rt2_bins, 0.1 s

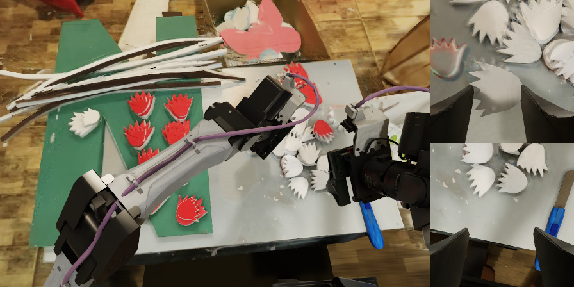R 230 -309 133, 47 15 -87, 25 -97 -3, 66. L 363 -173 48, 32 -48 -81, -78 -62 5, 47. Camera 105 -42 700, 36 -2 -93, -7 -100 0

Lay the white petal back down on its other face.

0 128 128 128 128 128 128 62 128 128 124 128 127 128 139
